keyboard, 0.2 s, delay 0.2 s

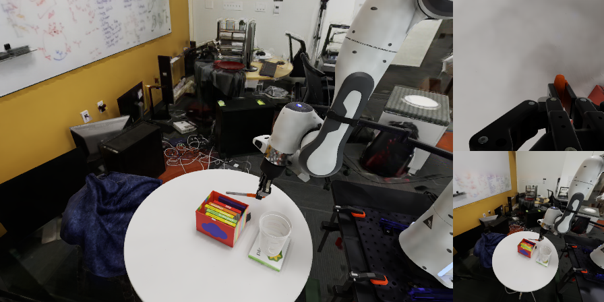R 140 597 597, -20 98 2, -14 -1 -99, 12. Camera 668, 2 57 82, 100 -4 0

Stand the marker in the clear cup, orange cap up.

> d9 r33 s16 q1 l8 x12
